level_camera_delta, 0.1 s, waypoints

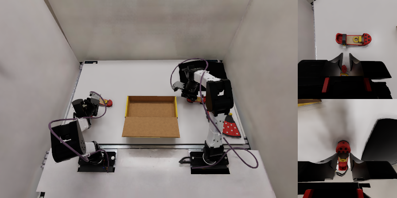R 276 912 599, -3 100 6, 19 -5 98, 36. L -369 888 526, 3 49 87, 94 28 -18, 24. Camera 946, -2 84 54, 100 2 0

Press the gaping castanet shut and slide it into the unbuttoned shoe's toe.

R487501501506497526497 L500500500500500500500
